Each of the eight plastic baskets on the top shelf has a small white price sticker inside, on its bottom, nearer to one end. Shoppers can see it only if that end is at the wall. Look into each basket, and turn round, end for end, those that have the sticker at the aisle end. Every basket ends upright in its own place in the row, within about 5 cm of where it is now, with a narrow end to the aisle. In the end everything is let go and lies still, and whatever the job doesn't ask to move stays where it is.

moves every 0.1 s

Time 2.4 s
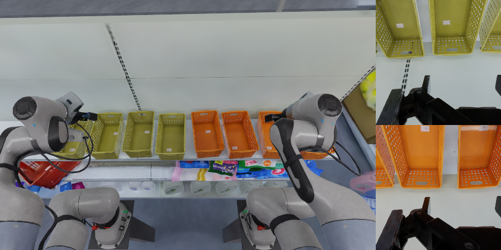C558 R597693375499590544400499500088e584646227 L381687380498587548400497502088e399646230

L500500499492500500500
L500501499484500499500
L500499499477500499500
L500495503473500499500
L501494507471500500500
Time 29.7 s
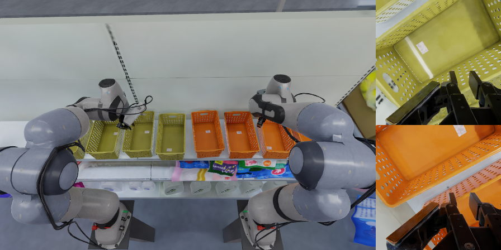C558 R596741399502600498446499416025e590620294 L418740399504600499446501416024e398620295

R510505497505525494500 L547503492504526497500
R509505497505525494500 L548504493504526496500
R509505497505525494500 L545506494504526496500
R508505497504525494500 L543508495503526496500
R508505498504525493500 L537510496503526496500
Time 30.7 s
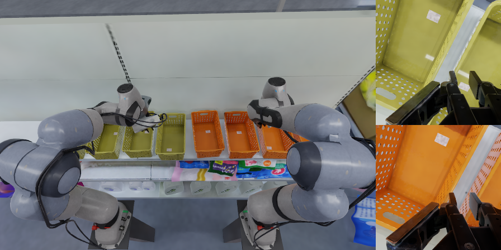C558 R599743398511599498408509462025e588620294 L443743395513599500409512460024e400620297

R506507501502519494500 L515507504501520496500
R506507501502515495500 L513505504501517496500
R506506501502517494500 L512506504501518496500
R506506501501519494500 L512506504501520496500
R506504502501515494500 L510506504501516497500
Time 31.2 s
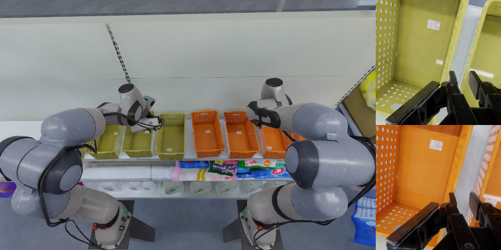C558 R600744397513599497402513483025e587620296 L447744395516599498403516481024e401620299

R506504502501517494500 L509506504500517496500
R507503503500519493500 L510506503500520496500
R507503503500515493500 L509506503500516496500
R507503504500509494500 L508507502499511498500
R507504504500504495500 L507507502499506498500
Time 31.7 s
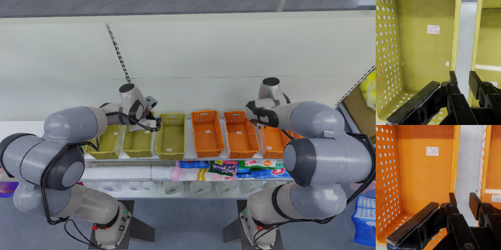C558 R600745397516599494401516499025e587620297 L449745395518598496402518498024e402621301

R507504503500503496500 L507506501499504499500
R507503503501502496500 L506505501499503499500
R506502503501501496500 L505503502
R506501503501501497500 L504503502
R505501503501501497500 L503502502
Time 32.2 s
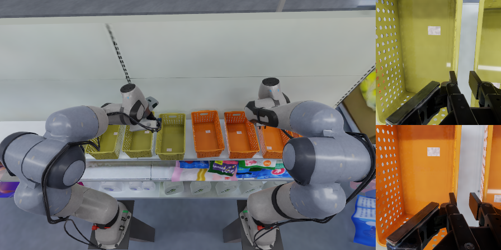C558 R600745397517598493401517500025e587620298 L449746395518598495402518499024e402621302

R504501503501501497500 L503503502
R503502503 L503502502
R501502503 L502502502
R500501503 L501501501
R500501502
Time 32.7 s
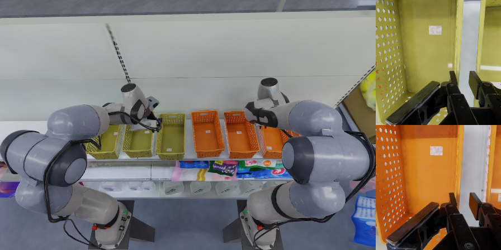C558 R601746398519598494402519501025e586621299 L450747396519598494402519500024e402621304

hold
hold
hold
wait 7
R502507497 L503505500500500500495
R505515495 L505512501500500500495
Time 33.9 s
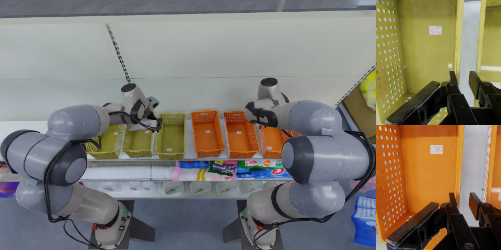C558 R601746398519598494402519501025e586621300 L450747396519598494402519500022e403621305

R506524494 L507520501500500500495
R507531493 L508529501
R506530494 L507531502
R505526495 L506531503
R504519497 L504525503
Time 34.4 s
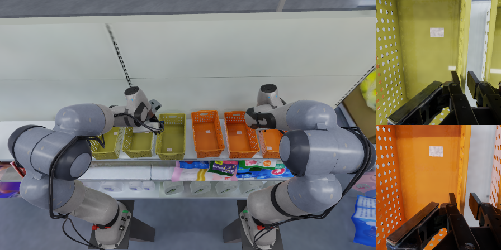C558 R603754397519598494402519501025e586621304 L452753395519598492402519500019e404622308

R504513497 L503519502
R503508497 L503513502
R503505497 L503509502
R502503497500501500489 L502507502503500500494
R502502497500501500489 L502507502503500500494
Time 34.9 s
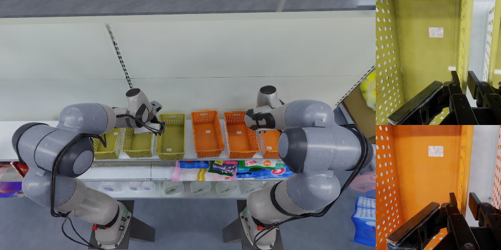C558 R604757397519598494402519501019e586622306 L453756395519598493402519500016e405623311

R502502497500501500490 L502507502502500500494
R502502497 L501507500
R502502497 L501506500
R500502498 L500504500
hold
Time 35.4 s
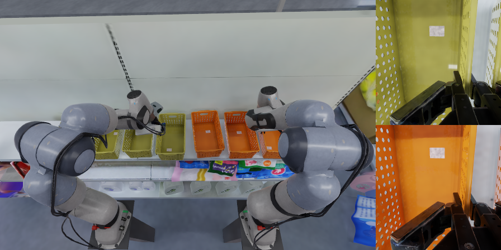C558 R604758396519598494402519502014e586622306 L453758396519598494402519500013e406623312

hold
L498498501
L498498501
R499499500500500500486 L498498500500500500487
R500499500500500500486 L499498500500500500487
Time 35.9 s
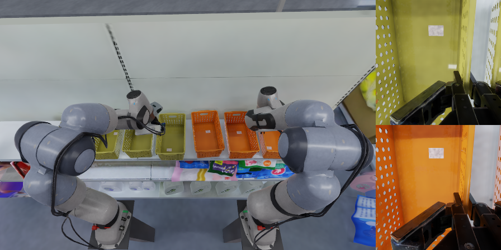C558 R604758396519598494402519502013e586622306 L453758396519598494402519500013e406623312

R500499500500500500488 L500498500500500500487
hold
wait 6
R500492498 L500491498
R500485497 L500484496
R500464495 L500463494
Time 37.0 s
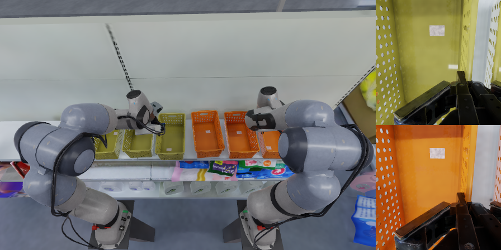C558 R604758396519598494402519502003e586622305 L453757396519598494402519501003e405623310

R500443492 L499443492
R500422492 L498425492
R498410491 L497415493
R497429492 L495437495
R495433492501498502497 L493441497501498503497
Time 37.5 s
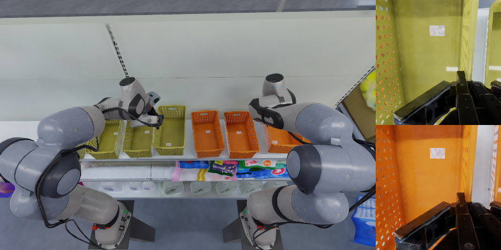C558 R606735395521598494402521504003e588620291 L455733393522597494403523503003e400620296

R494437494500498503497 L492445499500498503497
R494453495499497503497 L493460501500498504497
R493468498499497503497 L493474503500497504497
R491483498499498504497 L493488503500497504497
R490492497499498504497 L493497502499497504497
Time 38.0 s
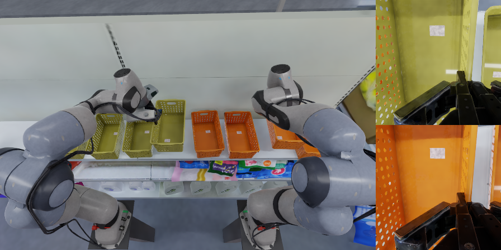C558 R607723395522597495403522503003e588620284 L455722393523597495403523503003e398620290

R490494497498498504497 L493499502499497504497
R490494497498498504497 L493499503499497504497
R492493498499498503497 L495499503499498503497
R496493499 L497498503
R500495499 L499499503
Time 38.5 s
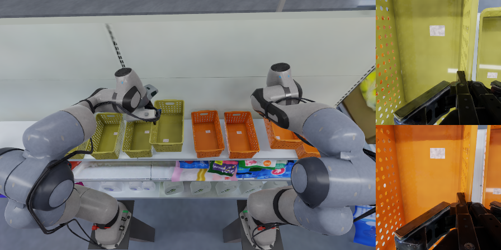C558 R604722394519598494402519501003e588620284 L453721393520598494402520501003e398620290

R502497498 L500500503
R503499498 L501501502
R502500498 L502502501
L502502501
R499501499 L502502501
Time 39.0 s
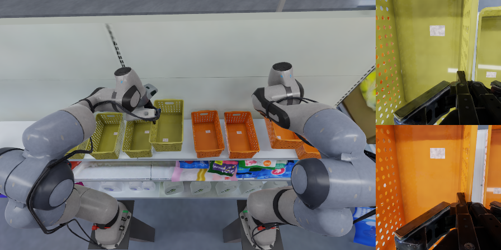C558 R604721394519598494402519501003e588620283 L452721393520598494402520500003e398620290

R499502499 L502502501
R499502499 L502501501
R499502499
hold
hold
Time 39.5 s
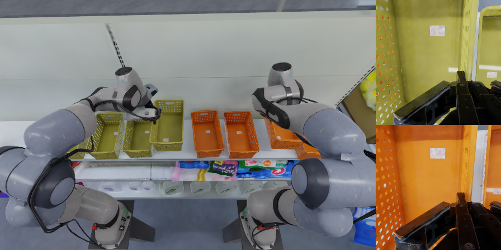C558 R604721394519598494402519501003e588620283 L453722393519598494402520500003e399620291

hold
hold
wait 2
R500500501501512499497 L500500499501511499497
R500500500501523498497 L500500499501522499497
R500499500500543497497 L499500499500543498497
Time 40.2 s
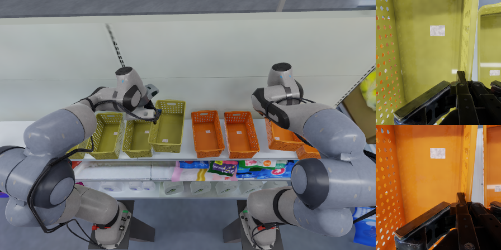C558 R604722393518598493403519514003e588620284 L453721393519598492403520513003e399620292

R501499500499558497497 L499500500500559497497
R502499504498568496497 L500501502499569496497
R503501509497572496497 L501502504499573496497
R504504512496574496497 L502503504499574496497
R504506514496575496497 L503502504499575496497
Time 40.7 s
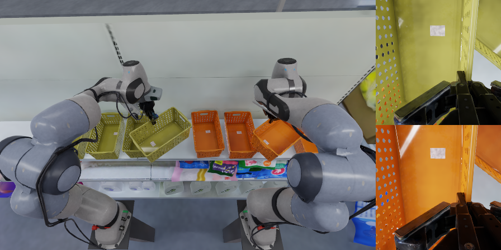C558 R603720390508598482448520583003e586620287 L452721392510597479447523582003e401620300

R504506513495575496497 L503501503498575495497
R504506512495575496497 L502500502498576495497
R504505511495575496497 L501500502498576495497
R504504510496575496497 L501500501498576496497
R504504509496568496497 L502500500498569496497
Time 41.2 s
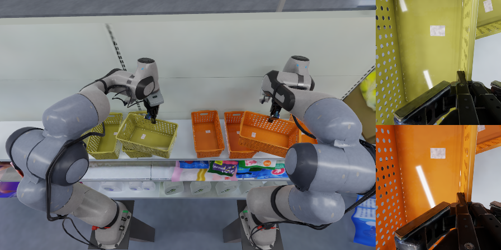C558 R603721391492598480538522590003e587620292 L451721393492597478537524590003e404622305

R503504509496562497497 L503500498498563497497
R512504508497550498497 L512500498498550497497
R520504507498540498497 L519500498498541498497
R533505505499534498497 L532501500499535498497
R542505504499532498497 L542502502499533498497
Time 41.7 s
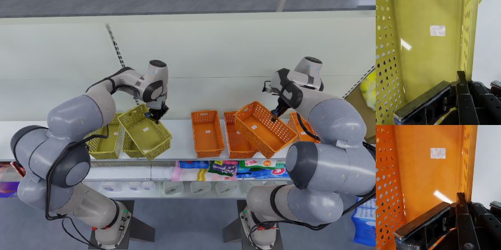C558 R608720392484598485582521554003e587620292 L456721393483597484581523555003e406622306

R548505503499531499497 L549503503499532498497
R551505503499531499497 L552504505499532498497
R551506504499531499497 L553505506499532498497
R551508506499531499497 L552506507499532498497
R550514508498528499497 L551511508499529498497
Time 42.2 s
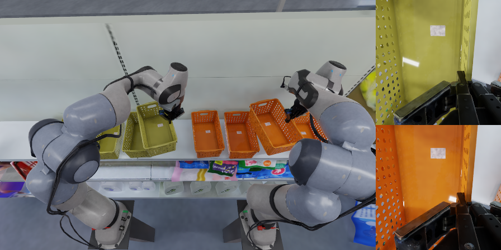C558 R625720390482598493596520520003e589620291 L474721393480598491595522522003e413624311

R550520510498526499497 L549516508499527497497
R544532511497520499497 L543527508499521498497
R540541513497515500497 L537535508499516498497
R530549513497509500497 L527543507499510498497
R522555513497506500497 L520548507499507498497
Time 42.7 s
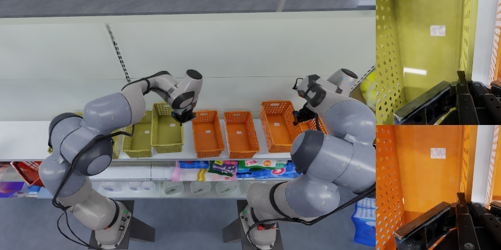C558 R638729391481598497598519501003e592621297 L487731395479598495598521503003e420628318

R515555512497503500497 L512548506499505498497
R510554509497502500497 L507546504499504499497
R508549507 L504540502499504499497
R506544506 L502535500499503499497
R506538506 L501530499
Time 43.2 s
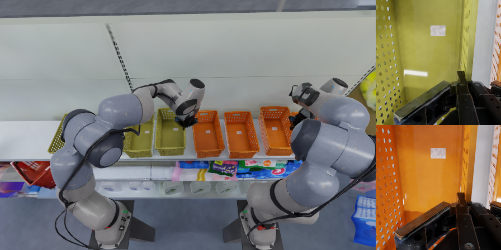C558 R639743393481598496598519498003e595623306 L490746397479598494598521500003e424633325

R505534505 L500526499
R505525505 L499517498
R504523505 L499515498
R504522505 L498513498
R504519505 L498511498
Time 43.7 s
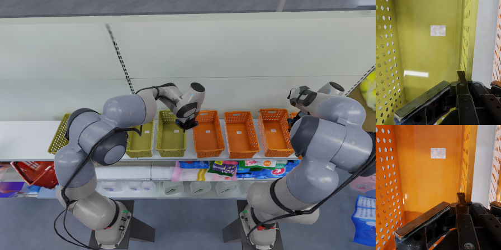C558 R640750393481598496598519497003e596624310 L490752398479597494598521499003e426635327

R503520504 L498512498
R503521504 L498512498
R503519504 L498510498
R503519504 L498510498
R503519504 L498510498
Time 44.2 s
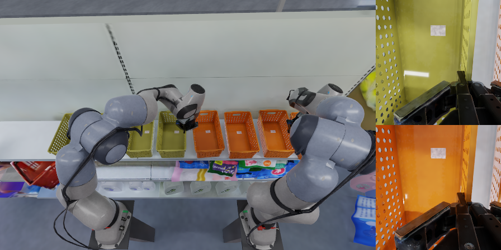C558 R640752393481598496598519497003e597624311 L490755398479598494598521499003e426636328

R503519504 L498510498
R503519504 L497510498
R503518504 L497510498
R503517504 L498509498
R502515504 L498507498
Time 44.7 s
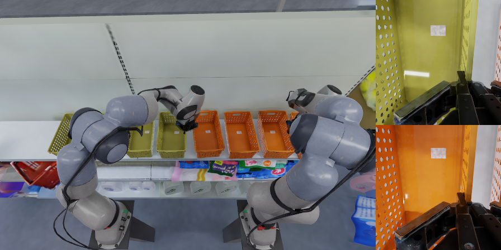C558 R640754393481598496598519497003e597625313 L490757398479598494598521499003e427636329

R502514504 L498506497
R502513504 L498504497
R503513504 L498504497
R503512504 L497503497
R503509503 L497501497
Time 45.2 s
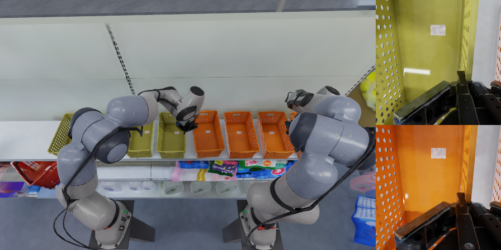C558 R640757394481598495598519498003e597626315 L490758398479598494598520499003e427637329

R503504503 L498500497
R503500503 L498500497
R502500501 L498500497
L498500497
L498500497
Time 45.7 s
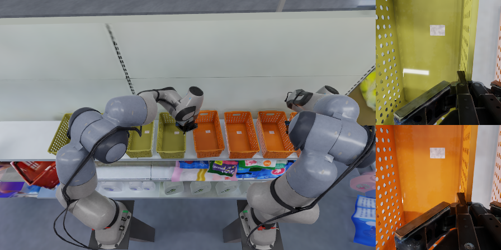C558 R641758395481598495598519498003e598626316 L490758398480598494598520499003e426636329

L499500498
hold
hold
hold
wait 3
R500500499500500500516 L500500499500500500516
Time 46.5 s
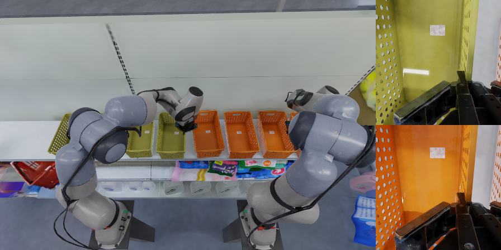C558 R641758395481598495598519498004e598626316 L489758398480598494598520499003e426636329

R500500499500500500516 L500500499500500500516
R500500499500500500516 L500500499500500500516
L501499501500500500505
L502497503
L502497503
L502497503
L502497503
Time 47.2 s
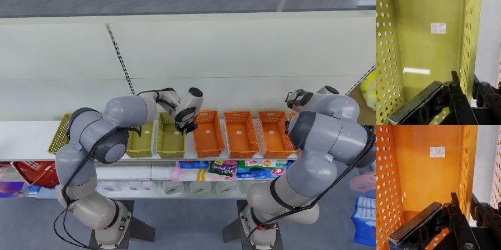C558 R641758394481598494598519498020e598626316 L489759397480598494598520499019e426636329

L502497503
L502498503
L501499502
R501492501 L502494501
R502485501 L503487501
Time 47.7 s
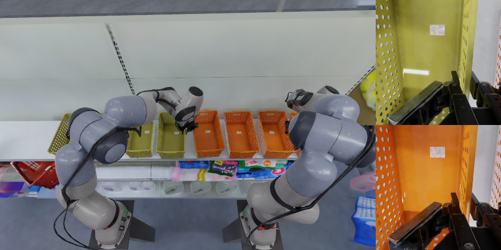C558 R641758395481598495598519498020e598626316 L490758398481598495598519499019e425635328

R506467502 L506469501
R508450500 L508453501
R510441497 L510446498
R510439493 L510445495
R510443486 L510451488
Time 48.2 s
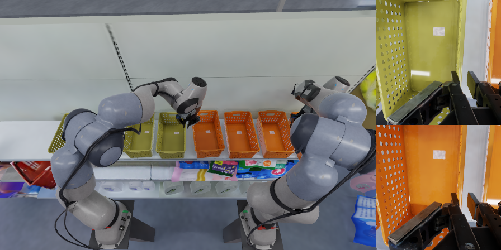C558 R644743397479598496598521499020e597625311 L492741399479598497598521499019e424633325

R509448480 L509457483
R508459478498501498540 L508468480497500499540
R506468478498501498540 L508476479497499499540
R504478481498501498540 L506485481496499499540
R503485483498501498540 L506491483496499499540
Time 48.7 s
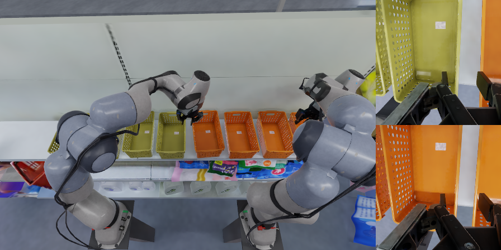C558 R646730393479598496598521500056e595622304 L494730396479598498598521499051e422630321

R502491487498501497539 L505496487496499499540
R502494488498501497526 L504499489496499498531
R501495489498501497512 L504500490496499498518
R501496490498501498500 L504501490496499499505
R501496490498501498500 L504501491497499499500
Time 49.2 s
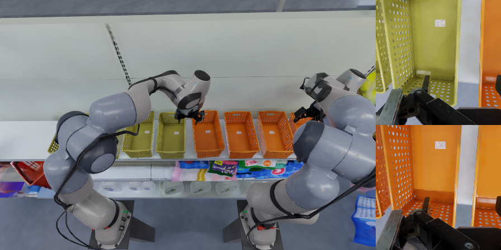C558 R646730392479598496598521500088e595622303 L494729395479598498598521499088e422630320

R501496490498501498500 L503501491497499499500
R500496491498502498500 L503500493497499499500
R499496493 L502500495
R498498495 L501500498
R498500498
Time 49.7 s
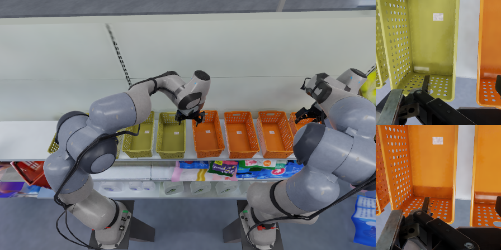C558 R647728390481598495598519498088e595622301 L495729392480598494598520499088e422630320

R498501499
R499502501
R500502502
R501501502
R501501502
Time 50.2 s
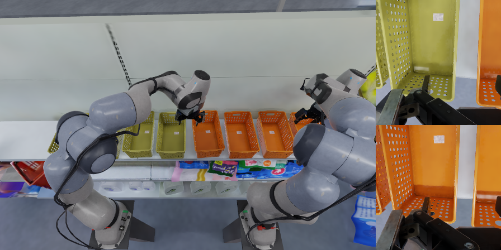C558 R646728389480598494598519498088e594622301 L495729393480598494598520499088e422630320

R502501502
R502501502
R502501502
R502501502
R501501502
R501501502
R501501502
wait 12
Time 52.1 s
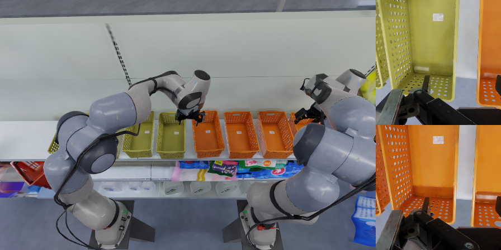C558 R646729389481598495598519498088e594622301 L495729393480598494598520499088e422630320

hold
hold
hold
hold
hold
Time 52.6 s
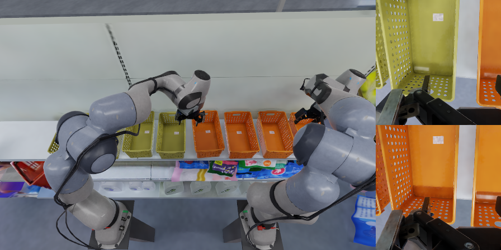C558 R646729389481598495598519498088e594622301 L495729393480598494598520499088e422630320

done
